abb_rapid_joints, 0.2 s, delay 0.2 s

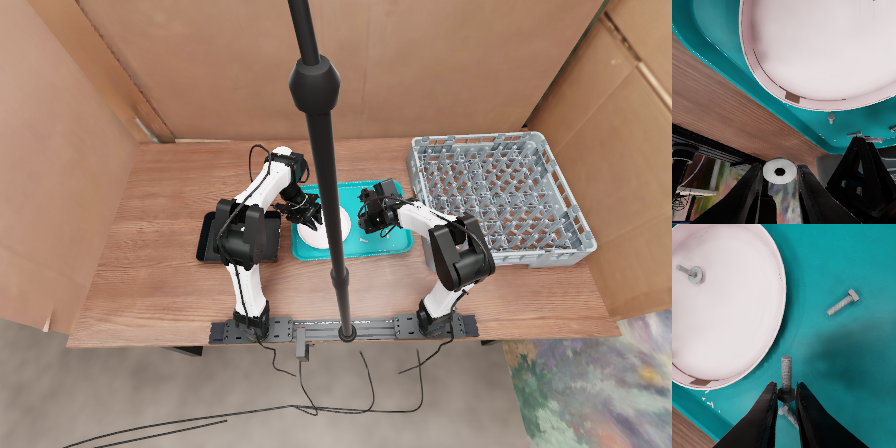R joints 20 94 51 -22 -20 0, 325 -73 65, 29 45 -84, 46 -84 -30, 10. L joints -18 110 89 -77 30 -74, 288 74 131, -27 -44 -85, 85 -52 0, 20. Camera -187 10 989, 49 0 -87, -2 -100 -2
T_ROB_R: MoveAbsJ [20.3,94.1,50.9,-22.0,-19.5,0.2], vmax, fine, tool0;
T_ROB_R: g_MoveTo 10.2;
T_ROB_L: MoveAbsJ [-17.7,109.9,88.8,-77.4,30.1,-73.5], vmax, fine, tool0;
T_ROB_L: g_MoveTo 20.3;

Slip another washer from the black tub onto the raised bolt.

T_ROB_R: MoveAbsJ [22.3,82.1,34.6,-5.5,-27.2,-6.3], vmax, fine, tool0;
T_ROB_R: g_MoveTo 0.0;
T_ROB_L: MoveAbsJ [-24.4,115.6,95.6,-75.6,37.3,-83.0], vmax, fine, tool0;
T_ROB_L: g_MoveTo 9.4;
